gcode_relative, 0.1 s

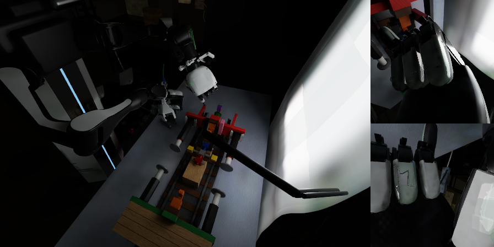R 257 205 72, -31 -7 -95, -13 -98 12, 60, tips 37 110 70, 39 25 76, 23 74 8, 39 72 -5, 53 72 -17. L 390 228 231, -32 4 -95, 87 -40 -31, 38, tips 29 -105 73, 31 -40 76, 20 -74 9, 32 -73 -5, 47 -73 -20. Camera 619 -317 679, -32 60 -73, 88 47 0

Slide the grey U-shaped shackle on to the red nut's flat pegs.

T1 G91 G1 X-0.3 Y-0.2 Z-3.4 A0.1 B-0.1 C0.1 S66.7
T2 G91 G1 X0.0 Y0.0 Z0.0 A0.0 B0.0 C0.0 S43.1
